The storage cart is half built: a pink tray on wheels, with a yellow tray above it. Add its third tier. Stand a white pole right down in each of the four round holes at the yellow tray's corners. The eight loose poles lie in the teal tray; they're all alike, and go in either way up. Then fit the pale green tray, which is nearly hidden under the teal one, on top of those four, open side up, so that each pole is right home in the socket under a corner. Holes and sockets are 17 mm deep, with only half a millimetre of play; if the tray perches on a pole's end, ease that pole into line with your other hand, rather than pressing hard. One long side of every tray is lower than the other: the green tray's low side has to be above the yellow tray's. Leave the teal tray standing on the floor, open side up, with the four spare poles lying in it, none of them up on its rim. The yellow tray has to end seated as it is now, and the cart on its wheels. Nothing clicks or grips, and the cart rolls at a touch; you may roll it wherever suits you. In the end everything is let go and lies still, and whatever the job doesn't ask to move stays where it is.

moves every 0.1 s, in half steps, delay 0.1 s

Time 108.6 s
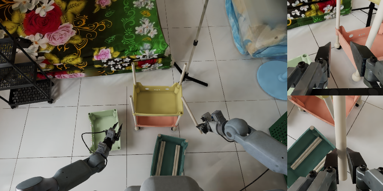C565 R571791336464588530580512559014e647687246 L453818349533536587594498465029e375731243

R490454557516470507490e477440537 L487566491483470509500
R490454555518470507490e473436542 L491566491483470509500
R498458554516470505490 L488564493485470509500
R497464550514472505490 L488560495487472507500
R497470546512478505490 L486552497489476507500
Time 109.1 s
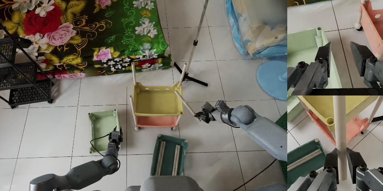C565 R566779349449580530558507581014e643677254 L448835348504550587600504493029e381743247

R496476534510482505490 L488540497492482505500e526544500
R501486520506490502490 L494522500494490504500e514526495
R499488518504492500490 L494520500496490502500
R495486518504490502490 L494520500496490502500
R497486520504490502490 L496522498496490502500
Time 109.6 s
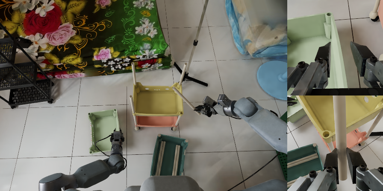C565 R565774355442577528547503588014e640675260 L446843347491555583599508506029e387752248

R499490516504492500490 L494516500496492504500
R497490514504494500490 L496516498496492502500
R497490512504494502490 L496514500498492502500
R497492512504492502490 L498514502498494502500
R497492512504494502490 L498514500496494502500
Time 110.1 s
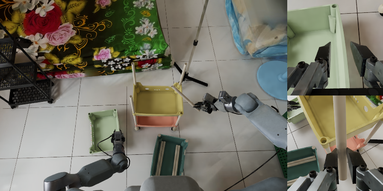C565 R564771359439575527540500591014e639674263 L444847347483557580599511512029e390756249

R499494508 L496506500
hold
hold
hold
R474502498498498498490 L500498502500500500516
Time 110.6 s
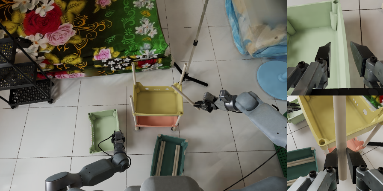C565 R564771360438574527539499592014e638674264 L444849347481558579598512514029e391757249

R448506494 L502498502500500500516
R433506489 L502498502500500500510
R435508485498500498490
R435508487
R433506487498498498490
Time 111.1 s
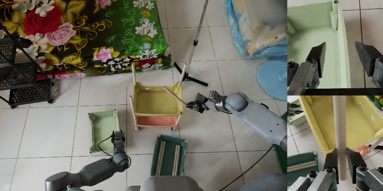C565 R552772359440575526539499592014e635672269 L444849347481558579598512514044e391757250

R445520488
R455532491
R478532492
R492522495
R498514500
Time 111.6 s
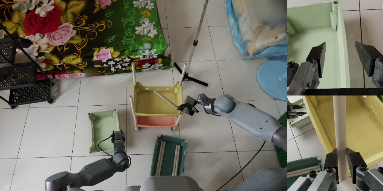C565 R542777357440576525538500592014e631671275 L444848347481558579598512514044e391757250

R500514502
R500514502 L498506506494498498500
R500514502 L493510512488498497500
R500512500 L490504521486498499500
R500512500500500502490 L488504523486498499500
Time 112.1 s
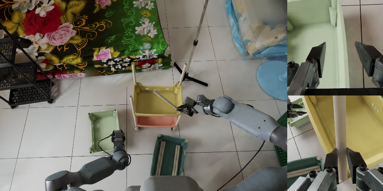C565 R541780357440576525538500592014e631673276 L444851347481564575598512514044e391757251

R502504498505500512490 L490508525488498497500
R508502497508500523490e536544470 L488516523488498499500
R513502493510502529490e541554465 L488520521488498499500
R510500495510502529490 L488520521486498497500
R513502493510502529490 L489520517492498499500
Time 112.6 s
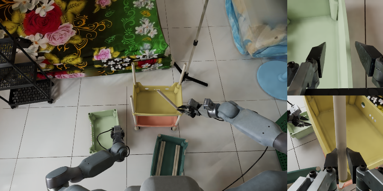C565 R542779357428562530538499593015e637681272 L442855352482574565598512514044e392756255

R515502493510500529490 L491520517
R515504493510500529490 L495528508498500500500
R514506495510502529490 L493530508
R514508495510502529490 L494526506
R516510495510502529490 L494522504
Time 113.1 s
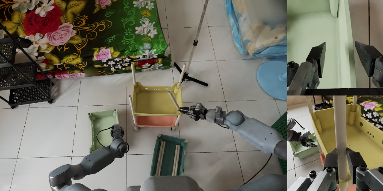C565 R543778356414536536538498593015e641692268 L441861355482576563598512514044e394758257

R516510497510502529490 L494520504
R516512497508502529490e504564502 L496522504
R510512499505500516490e507554492 L498516500
R512510501505502514490 L496512500
R512508499509502521490 L496514500
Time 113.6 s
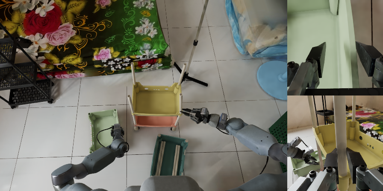C565 R546778355408512538538499593015e642704269 L440865356482576563598512515044e396760258

R508514497505502514490 L498514500e507512492
R506514500501502508490 L498514498e509512493
R504504500503500508490 L496516498
R506504500502500506490 L494514500
R506504502 L496508500
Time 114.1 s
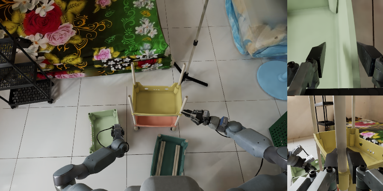C565 R547780354408500538538499592015e642714268 L440867357482576563598512514044e398762257

R504502502e503510490 L498504498
Re503508490
hold
hold
hold
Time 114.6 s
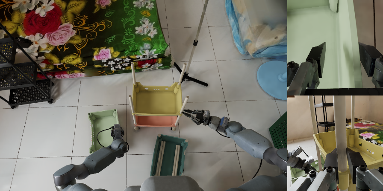C565 R548780355408500538538499592015e642716267 L440868357482576563598512514044e398762257

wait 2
R500502500500500500516 L500500500498500500460
R500502500500500500516 L500500500498500500460
R500502500500500500513 L500498500500500500468
L500498502500500500487
hold
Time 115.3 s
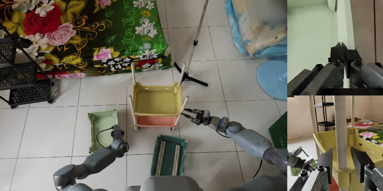C565 R548780355408500538538500592029e642717266 L440868356482576562598512514003e398762257

hold
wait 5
L500464502
L500432502
L503412508
L508412507
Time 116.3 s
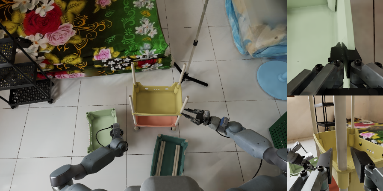C565 R548780355408500538538500592029e642717267 L439860356481577561598513515003e395759257

L508414503
L506412504e479478485
L506446504e489492487
L506482502
L502504494
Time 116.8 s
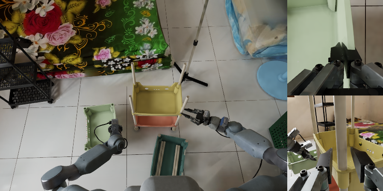C565 R548780355408500538538500592029e642717267 L440843357482576562598512514003e389753255

L500502496
L500502496
L500502496
L500502496
L500502496
L500502498
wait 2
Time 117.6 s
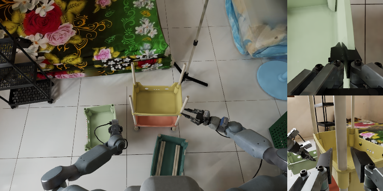C565 R548780355408500538538500592029e642717266 L440843356482576562598512514003e389753254

hold
R527496488 L502472502500506500498
R554492478 L506442504500514500498
R574492475502502500500 L509418513504518500498
R547496485e513510461 L511442511504512498498
R522454496503502510500e510510465 L514430507502516498498
R508406499508500523500 L516404507500524500498
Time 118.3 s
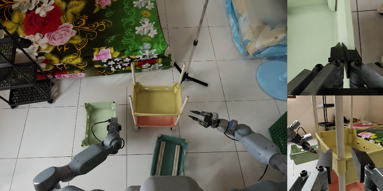C565 R558777350408498538538499592029e645716259 L442831356489576563599512503003e384745253

R502384504512502525500 L515374519504526500498
R490386503510500525500 L519374515504526498498
R486382503510498527500 L517376513504526498498
R488382503512500525500e503508482 L517376513504526500498
R494430502507500513500e503512480 L515392513502524500498
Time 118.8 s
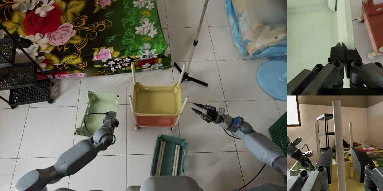C565 R557749351411473537539500592029e647715254 L445804358504577564597512480003e376730249

R500478500 L511410513502520498498
L507418511504516500498
L503446508504510500498
L507444509502510498498
L508436505500514500498e490420505
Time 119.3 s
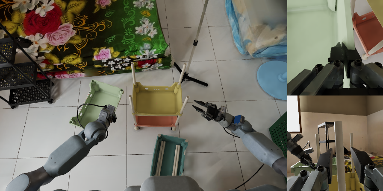C565 R557743352412469537539500592029e647717252 L448785359515576563593511465003e373720247

Re501514492 L501418512504516502498
Re501516490 L501446508502510502498
L499444508502510502498
L506434506502516500498
L503418510504518500498
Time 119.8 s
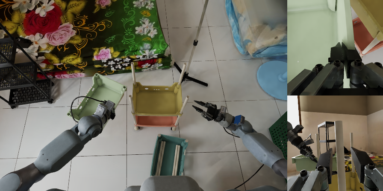C565 R557743351412469536538499592029e647718251 L451771359523577560588511453003e372702248

L495442512504510502498
L495442512502508502498
Re499514492 L504434504500514500498
Re499516492 L501418512504516500498
L495446512504508500498
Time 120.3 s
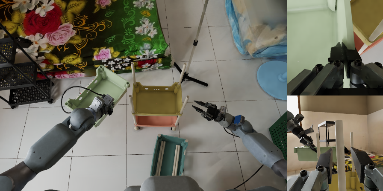C565 R557743351412470536538499592029e647719250 L453755360531576557580511441003e374686247

L497448510502508502498e512452495
L504438504500514502498e516440495
L501418514504516500498
L497446512502508500498
Re498514494 L497448510502508500498
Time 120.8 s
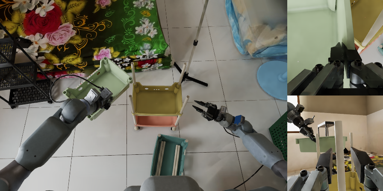C565 R557743351412470537539500592029e647720249 L454741361537576553573512433003e377674245

Re499516492 L506434504502516500498e523444494
L503420512504516500498e530432494
L495446512502508502498
L495448510502508500498
L504436504500514500498
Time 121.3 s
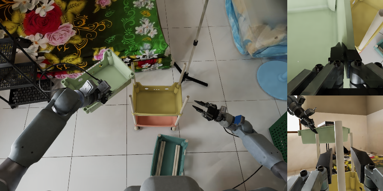C565 R557743351412470537539500592029e647722248 L456727361543576548564511424003e382663245

L505418512504516500498e538436499
Re498514494 L501442512504508500498e538440495
Re499516492 L501450508502508500498
L516442501500518500498
L522424508502520500498e543450515
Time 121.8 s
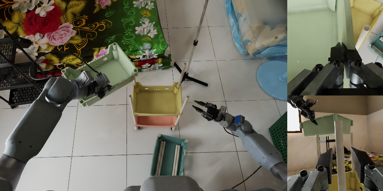C565 R557743351412470537539500592029e647724247 L459713361549576542554511416003e389652246

L511452509502510500498e538458507
L526474506502510500498
L552480496500518500498
Re498514494 L569474495500524500498
Re497516492 L571486495502522500498
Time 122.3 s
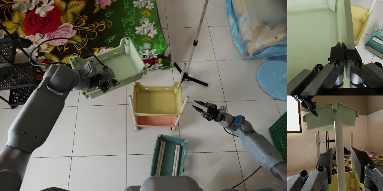C565 R557743351412470537538500592029e647724247 L468703361555576534540512409003e397644250

L571500495502518498498
L573508489500518498498
L547506493500512500498
L547504493500512500498
L561504492500514500498
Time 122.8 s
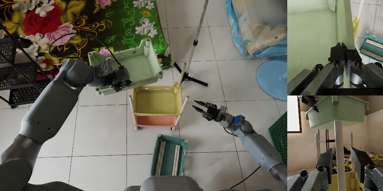C565 R557743351412470537539500592029e646726246 L484704359559576526526512404003e403642257

Re496514494 L575508489500518500498
Re497516492 L549504493500512500498
L547504493500510498498
L561504494500514498498
L569506491500518500498
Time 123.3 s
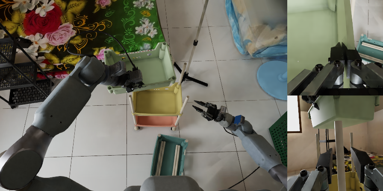C565 R557743351412470537539500592029e646728245 L498706357562576518514512402003e408640264

L547502493500512500498e512510531
L536500497500508498498e504512526
Re496514494 L538500497500508498498
Re497516492 L536502497500510500498
L530500496500508498498
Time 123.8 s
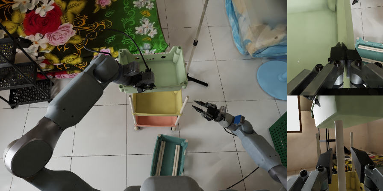C565 R557743351412470536538500592029e646729244 L510708355563576512504512401003e413641271

L522498500500504498498
L518498499500504500498
L518498499
L516498499500504498498e501506512
Re496514494 L516498499e501508512
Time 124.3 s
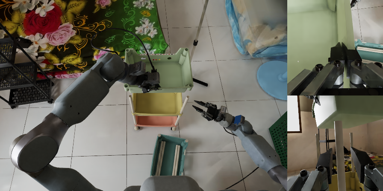C565 R557743351412470537539500592029e646730244 L515708355564576509500512401003e416640274

Re496516494 L514498499500504500498
L510498501
L506496500
hold
hold
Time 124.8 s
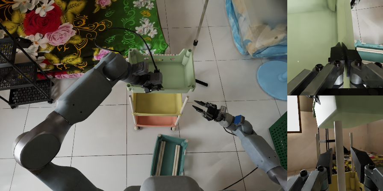C565 R557743351412470537539500592029e645732243 L518708354564576507498512401003e417641276

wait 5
L498518500
L494536500504500500498
L492550499
L496552496
L498548498
L496542498
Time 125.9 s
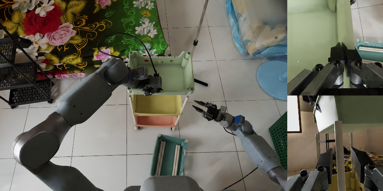C565 R557743351412470537539500592029e645732243 L518716354564576509497514401003e415643277

L496534500e489520513
L496522500e489516511
L500516498
L500516500
L498520500
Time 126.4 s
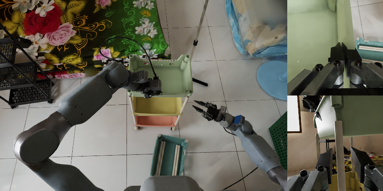C565 R557743351412470537539500592029e645732243 L517722354564576509497514401003e414646279

L498520500
L496520500
L496520500
L496514500
L496508500
